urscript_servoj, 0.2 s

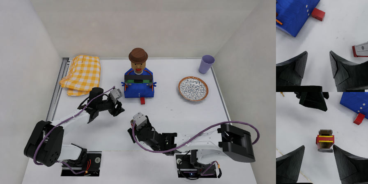R joints 79 74 31 15 35 17, 151 19 112, 69 61 -40, 66 -75 -2, 69. L joints -21 78 33 9 33 18, 290 105 87, 44 -75 -50, -85 -53 6, 55. Camera -139 -17 935, 53 2 -85, 1 -100 -2
servoj([1.3872, 1.2974, 0.5451, 0.2576, 0.6083, 0.3011]) # right
rq_move(73) # right
servoj([-0.3657, 1.3603, 0.5811, 0.1533, 0.5823, 0.3156]) # left
rq_move(108) # left

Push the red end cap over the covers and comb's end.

servoj([1.4400, 1.2007, 0.5139, 0.1099, 0.6890, 0.3656]) # right
rq_move(70) # right
rq_move(110) # left
